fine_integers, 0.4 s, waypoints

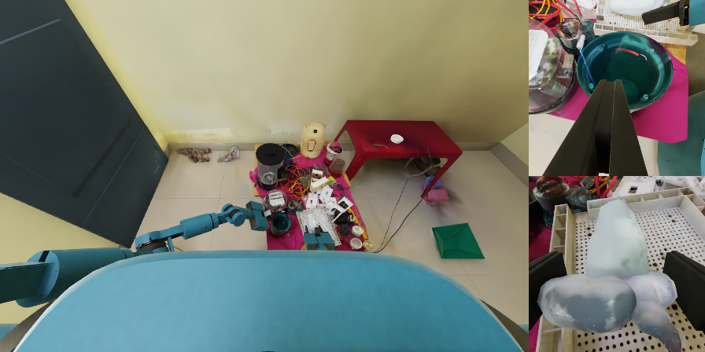R 446 -282 68, 85 2 -53, 2 -100 0, 71. L 457 -32 176, 19 -64 -74, -96 -27 -1, 0. Base. Camera 64 2 1095, 60 0 -80, 0 -100 0
44600,-28232,6806,-27383,-268,-15204,7150,45713,-3199,17634,20654,-15674,7976,0,0,0,0

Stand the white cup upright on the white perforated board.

43541,-27752,7431,-27422,-323,-15103,7154,45713,-3199,17634,20658,-15682,7957,0,0,0,1
